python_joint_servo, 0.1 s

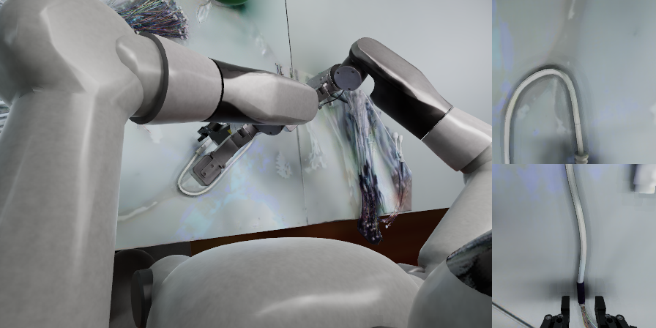R joints 94 56 -125 -85 0 -13 57, 410 -327 32, -2 3 -100, 74 67 1, 26. L joints -79 -11 108 -70 25 -50 -65, 296 -110 31, -6 6 -100, 72 70 0, 44. Camera 149 200 701, 13 -51 -85, -7 -86 51
right.servo_j([1.643, 0.979, -2.186, -1.481, -0.006, -0.229, 0.987])
right.gripper.move(0.026)
left.servo_j([-1.374, -0.185, 1.891, -1.223, 0.439, -0.874, -1.132])
left.gripper.move(0.044)

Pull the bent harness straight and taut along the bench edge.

right.servo_j([1.630, 0.971, -2.188, -1.472, -0.008, -0.228, 0.977])
left.servo_j([-1.359, -0.183, 1.897, -1.215, 0.456, -0.869, -1.122])
left.gripper.move(0.043)
